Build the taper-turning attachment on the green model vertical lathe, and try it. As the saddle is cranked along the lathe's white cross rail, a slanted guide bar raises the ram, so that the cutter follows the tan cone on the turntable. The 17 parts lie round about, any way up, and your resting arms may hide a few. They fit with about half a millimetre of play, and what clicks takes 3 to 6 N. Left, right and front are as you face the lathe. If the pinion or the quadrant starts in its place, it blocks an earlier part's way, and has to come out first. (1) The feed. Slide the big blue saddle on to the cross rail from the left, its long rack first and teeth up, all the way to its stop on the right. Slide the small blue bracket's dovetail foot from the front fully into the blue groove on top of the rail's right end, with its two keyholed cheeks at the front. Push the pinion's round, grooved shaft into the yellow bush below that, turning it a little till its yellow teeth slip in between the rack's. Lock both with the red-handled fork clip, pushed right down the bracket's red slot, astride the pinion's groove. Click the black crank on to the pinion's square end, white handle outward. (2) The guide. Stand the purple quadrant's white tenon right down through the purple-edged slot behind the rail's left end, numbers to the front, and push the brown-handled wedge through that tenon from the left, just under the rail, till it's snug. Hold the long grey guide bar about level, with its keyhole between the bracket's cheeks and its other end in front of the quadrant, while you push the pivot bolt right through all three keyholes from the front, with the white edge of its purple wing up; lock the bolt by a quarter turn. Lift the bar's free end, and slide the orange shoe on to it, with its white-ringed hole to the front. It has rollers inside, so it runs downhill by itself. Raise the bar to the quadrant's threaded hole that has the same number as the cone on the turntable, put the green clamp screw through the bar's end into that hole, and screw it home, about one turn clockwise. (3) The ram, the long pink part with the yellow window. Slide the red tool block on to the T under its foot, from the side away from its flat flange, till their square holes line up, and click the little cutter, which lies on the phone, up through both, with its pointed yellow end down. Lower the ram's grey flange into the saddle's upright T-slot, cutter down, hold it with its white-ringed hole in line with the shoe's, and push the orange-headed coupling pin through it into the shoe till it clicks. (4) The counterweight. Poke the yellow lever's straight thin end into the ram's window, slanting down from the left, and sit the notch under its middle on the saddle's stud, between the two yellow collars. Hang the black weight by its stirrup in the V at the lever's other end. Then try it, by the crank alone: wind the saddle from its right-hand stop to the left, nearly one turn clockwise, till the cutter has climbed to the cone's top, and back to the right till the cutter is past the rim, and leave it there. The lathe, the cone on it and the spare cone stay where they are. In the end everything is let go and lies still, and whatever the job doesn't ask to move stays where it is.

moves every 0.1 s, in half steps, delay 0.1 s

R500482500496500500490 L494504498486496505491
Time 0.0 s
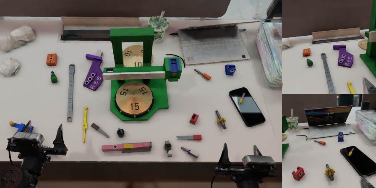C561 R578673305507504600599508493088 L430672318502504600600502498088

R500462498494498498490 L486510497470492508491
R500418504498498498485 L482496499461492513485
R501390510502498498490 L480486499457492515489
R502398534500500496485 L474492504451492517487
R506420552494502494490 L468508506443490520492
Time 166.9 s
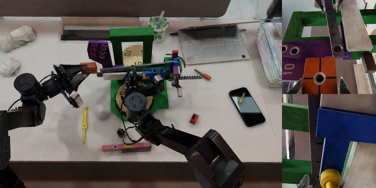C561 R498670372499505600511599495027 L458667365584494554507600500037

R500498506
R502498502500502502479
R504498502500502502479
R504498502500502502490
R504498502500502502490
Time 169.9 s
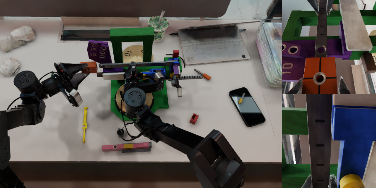C561 R498667373499505600501600495018 L458667366584496553506600497037

hold
L502498500
L504498500498500502490
L504498502
L506500502
L504502502
L504502502
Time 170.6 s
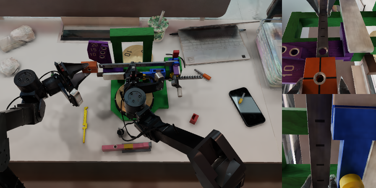C561 R498667373499505600501600495018 L459667366585497553506600497037

L504502502
L504502504
L504500504
L504500502
L504502502
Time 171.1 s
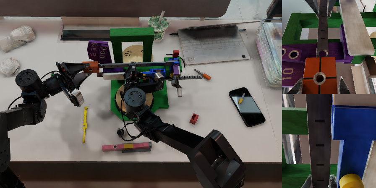C561 R498667373499505600501600495018 L460667366585497553505600497037

L506502504
L508502501
L510502501498500500490
L512502499
L516500499500502500490
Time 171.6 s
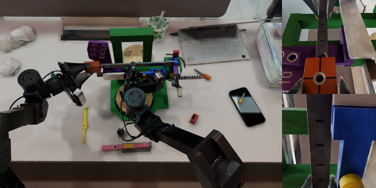C561 R498667373499505600501600495018 L462667366585497553505600496037

L518500497
L522500497
L528500498
L500500500500500500490
L500500500
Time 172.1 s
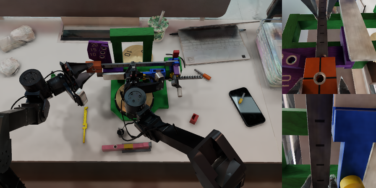C561 R498667373499505600501600495018 L463667366584497554505600497037

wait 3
L500500500
L498500498
L500502498500502496490
hold
L504500498
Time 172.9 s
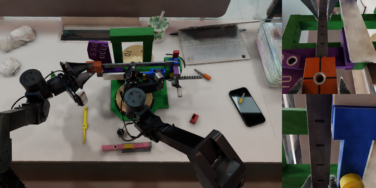C561 R498667373499505600500600495018 L463667366585496553506600497037

L504500498500504500490
L502500498498502504490
L504500496
L504502496498498500490
L506504496500496498490
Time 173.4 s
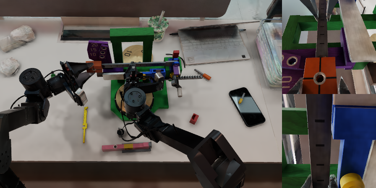C561 R498667373499505600500600495018 L463666366585498553504600497037

L506502496500500496490
L506502498500504494490
L506500498500508498490
L506500498500508500490
L508500495
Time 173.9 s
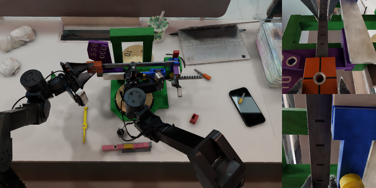C561 R498667373499505600500600495018 L463666366585497552506600497037

L510502495498500500490
L514502495
L520502497
L522502497
L526502496500502500507
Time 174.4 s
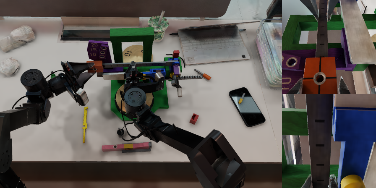C561 R498667373500505600500600495018 L464666366584497553505600497037

L528502496
L524502496
L520502497
L520502497
L520502497
